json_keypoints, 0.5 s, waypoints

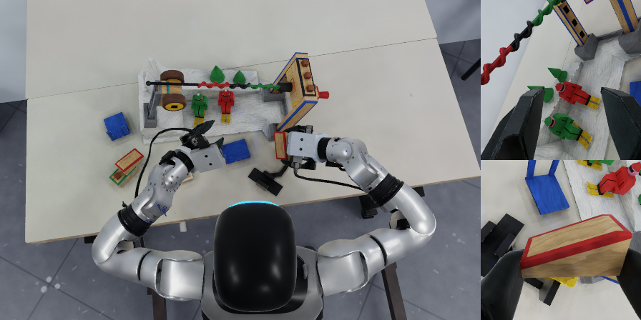R 290 -82 106, 31 71 -64, 94 -14 30, 63. L 311 77 161, 72 -62 -32, -62 -35 -70, 44. Camera -32 36 1013, 31 -1 -95, -4 -100 0
{"right": {"points": [252.6, -167.3, 181.9, 250.4, -76.4, 93.2, 328.9, -88.4, 117.9]}, "left": {"points": [224.2, 151.5, 199.2, 290.8, 66.2, 138.1, 330.3, 88.8, 183.3]}}

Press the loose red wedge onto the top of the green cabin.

{"right": {"points": [241.1, -108.7, 162.6, 263.8, -0.9, 103.5, 325.9, -25.0, 124.7]}, "left": {"points": [205.4, 141.5, 174.0, 269.1, 39.1, 143.7, 314.3, 83.3, 159.6]}}
